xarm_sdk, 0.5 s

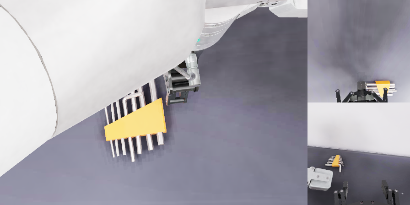R 459 -222 157, 80 14 -58, 17 -99 -1, 70. L 450 27 27, -3 17 -98, -99 -14 0, 0. Camera 303 -1 718, 15 6 -99, 0 -100 -6
right.set_servo_cartesian([459.3, -221.8, 157.5, -179.1, -54.8, 9.0])
right.set_gripper_position(850)
left.set_servo_cartesian([450.0, 27.5, 27.5, 180.0, 10.1, -81.7])
left.set_gripper_position(0)

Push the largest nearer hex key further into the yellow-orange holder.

left.set_servo_cartesian([444.4, 56.1, 32.1, 179.9, 10.1, -81.8])
